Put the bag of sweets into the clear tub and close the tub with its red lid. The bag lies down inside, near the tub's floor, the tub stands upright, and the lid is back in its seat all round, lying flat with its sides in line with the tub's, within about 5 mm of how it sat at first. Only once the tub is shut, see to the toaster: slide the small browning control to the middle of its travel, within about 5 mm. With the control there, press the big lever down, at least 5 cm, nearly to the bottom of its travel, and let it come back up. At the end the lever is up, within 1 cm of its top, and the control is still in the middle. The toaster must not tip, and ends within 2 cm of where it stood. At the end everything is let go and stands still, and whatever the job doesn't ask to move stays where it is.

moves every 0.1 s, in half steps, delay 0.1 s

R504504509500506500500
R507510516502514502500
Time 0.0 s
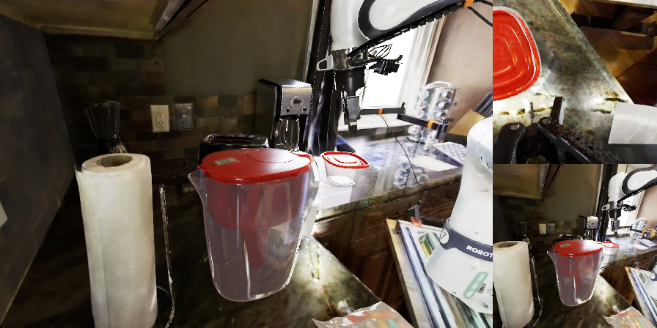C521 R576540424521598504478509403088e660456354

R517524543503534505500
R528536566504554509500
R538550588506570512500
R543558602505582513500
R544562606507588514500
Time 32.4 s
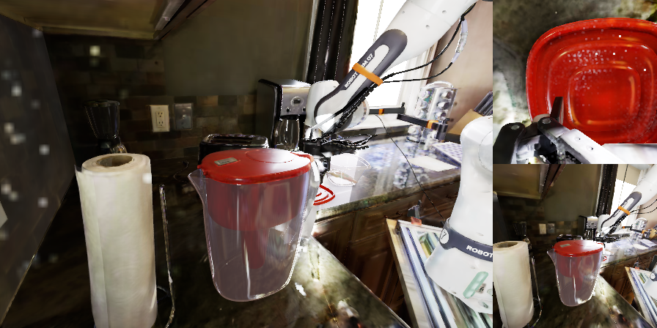C521 R557595440501600498416500445088e620452379

R497534514504494501500
R497524514506494501500
R495516513505494503500
R495512513505494503500
R495512511503494503500
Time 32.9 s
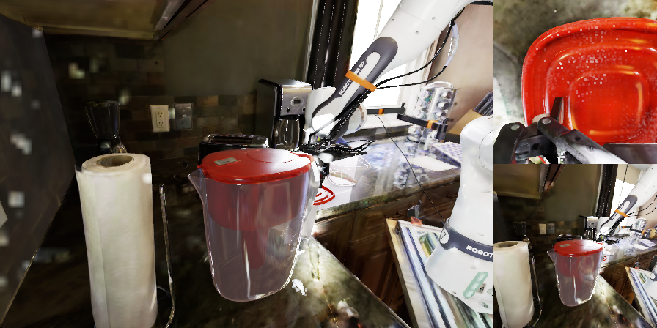C521 R557600440501600498416500445088e615453380

R498512510503494503500
R498512508
R501510506
R502506502
hold
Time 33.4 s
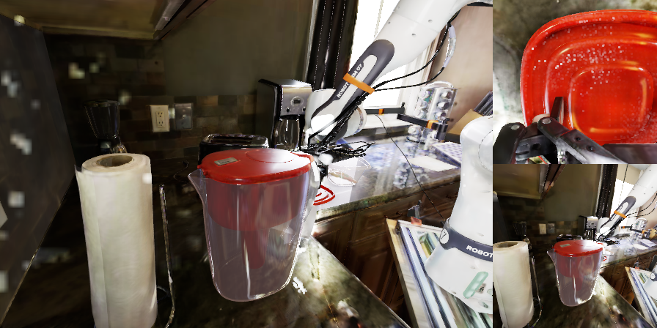C521 R557601441500600500418500443088e614454381

hold
hold
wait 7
R500496498500500500462
R500496498500500500462
R500498498500500500465
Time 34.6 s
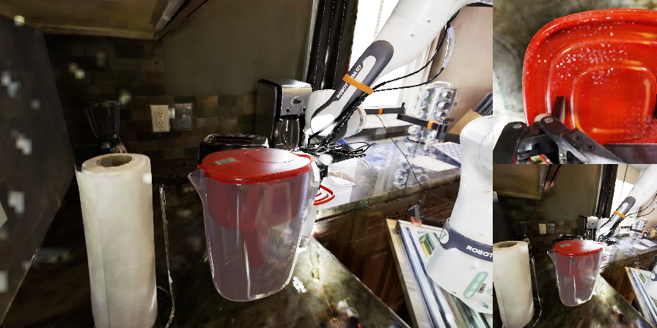C521 R557601442500600500418500443086e614454381

R506506493498500498475
R505504495499500496475
R505502495498500498475
R505502495
R505502495
R505502495
R505502495
R505502495
R505502495
R505502495
R505502495
R505502497
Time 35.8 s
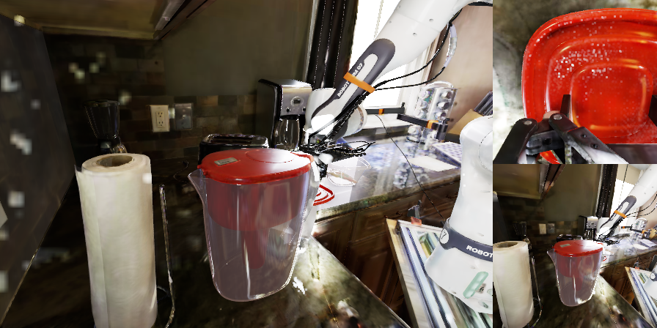C521 R556600442499600500418499443075e615454381

R504502499
hold
hold
R502486500
R502472500
R500428502
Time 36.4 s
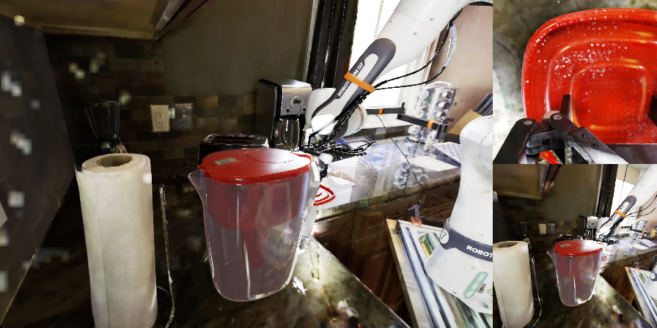C521 R557600441500600499418500442075e616453380

R494384507
R489348514505504505490
R485326519505504507490
R496340526506506510490
R505364532506508510490
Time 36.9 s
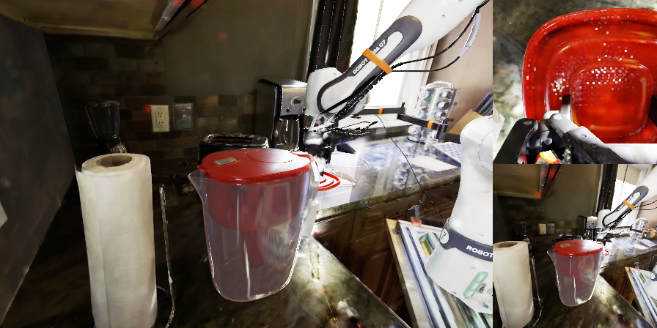C521 R558584439504600498419502442075e628451376

R533408555506522508490
R555442574505532505490
R586470599505546503490
R606484620505554503490
R613488626506556501490
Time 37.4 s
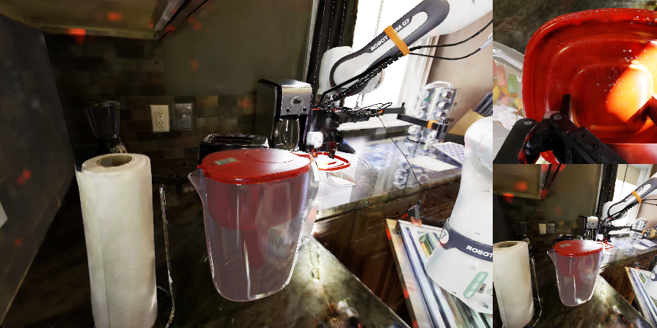C521 R567572446501600498412500453075e640451371

R609488627506554501490
R587488614506546501490
R571488604508540500490
R545488584508530500490
R525488571508522502490
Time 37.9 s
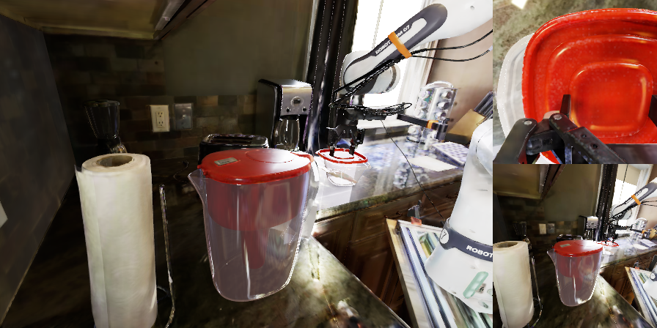C521 R590573463501600497401500484075e641451372

R506488555508514502490
R496486546508510502490
R489486541507506504490
R487484538507506504490
R487484538507504504490
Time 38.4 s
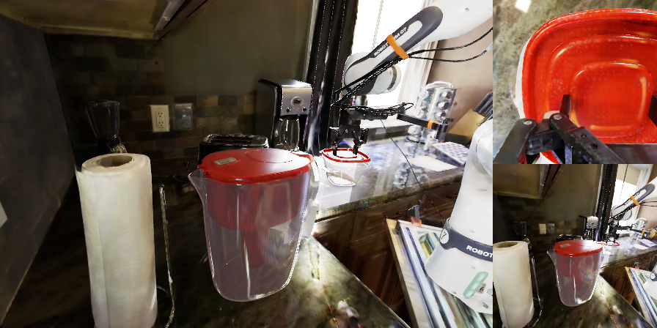C521 R593573466502600497401502490075e639451374

R487482538507504504490
R489486532505504503490
R491492523503504503490
R495498513
R497502503
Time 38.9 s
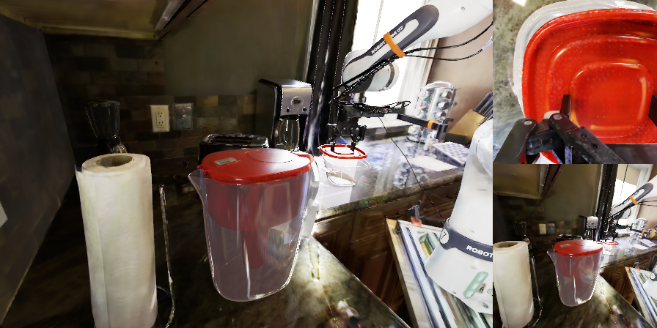C521 R592571471501600500400501492075e638451374

hold
R499500496
R499498496
R499498496
hold
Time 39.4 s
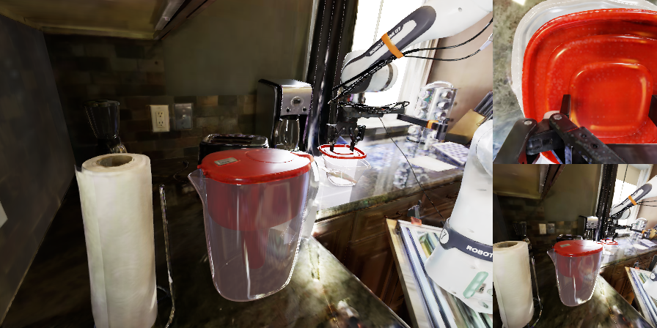C521 R592571471501600500400501493075e637451375

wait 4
R508506492502498502490
R514512485503498505490
R519522480505498507490
R522528476506496508490
R519530480505494505490
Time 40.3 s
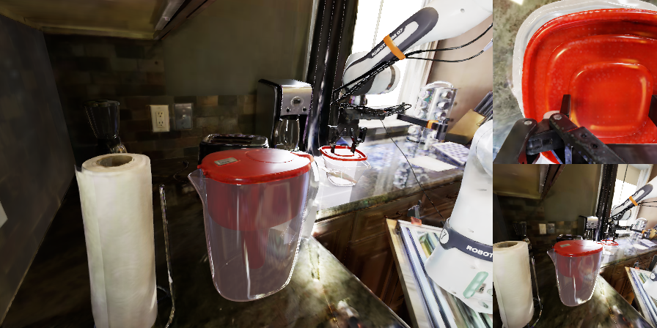C521 R593573470499600501400499493075e638451374

R514530485503494503490
R510526492504494501490
R509524496
R508518500
R510514502
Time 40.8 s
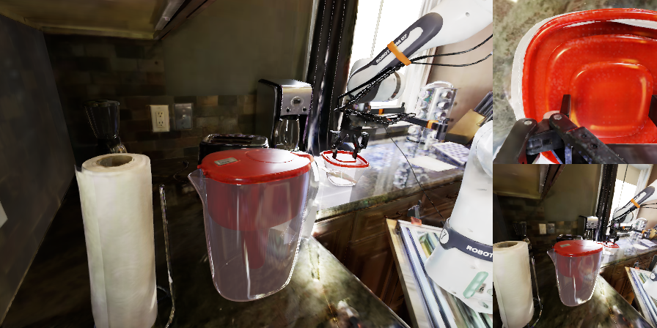C521 R594578468497600502400497493075e639451373

R510510502
R510512502
R510512502
R510512502
R508510500
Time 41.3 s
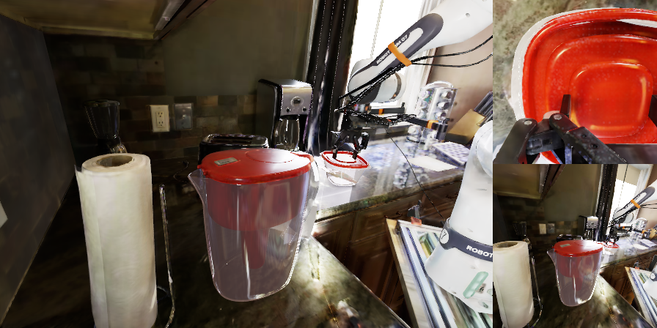C521 R594578468497600503400497492075e639451374

R504506501
hold
hold
hold
hold
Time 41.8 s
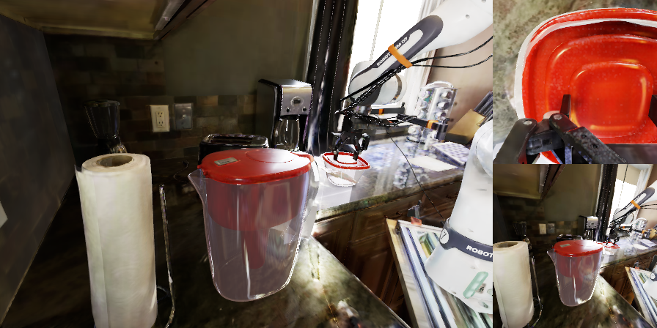C521 R595579468497600503400498491075e639451374

hold
R500500500500502500514
R500500500500502500513
R500500500500502500513
R500498500500502500507
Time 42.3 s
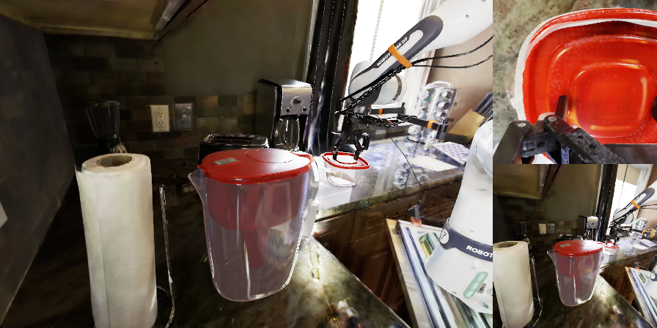C521 R595579468498600503400498490085e639451374

R498484500
R498472500
R483448494500502498500
R470426487
R439422470500494500500
